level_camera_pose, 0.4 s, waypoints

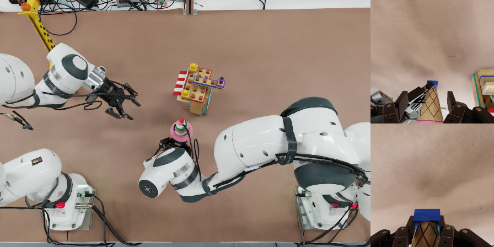R -33 985 290, 26 72 65, -92 -3 40, 40. L -219 883 386, 64 70 -32, 41 4 91, 63. Camera 1038, -1 94 35, 100 1 0
R492746323526572565408497540040 L445721346564570468541504591063

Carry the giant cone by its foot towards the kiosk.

R490748324528571565408499540000 L445718347565570472540500592063
